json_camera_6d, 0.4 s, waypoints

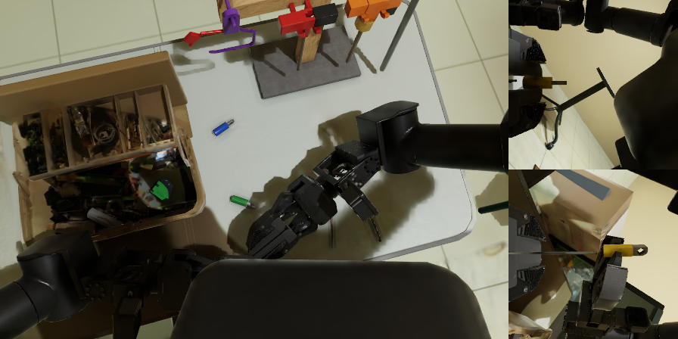R 6 147 702, -73 68 0, -64 -68 -36, 3. L 13 185 610, 100 8 -1, -7 96 28, 15. Camera 780, 0 -23 -97
{"right": {"position": [0.006, 0.147, 0.702], "rotation": [0.246, 0.269, -0.931, -0.635, -0.681, -0.365], "gripper": 0.003}, "left": {"position": [0.013, 0.185, 0.610], "rotation": [-0.032, 0.278, -0.960, -0.073, 0.957, 0.280], "gripper": 0.015}}

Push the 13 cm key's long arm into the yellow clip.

{"right": {"position": [0.008, 0.149, 0.702], "rotation": [0.249, 0.269, -0.930, -0.637, -0.678, -0.366], "gripper": 0.000}, "left": {"position": [0.013, 0.185, 0.610], "rotation": [-0.032, 0.279, -0.960, -0.073, 0.957, 0.281], "gripper": 0.000}}
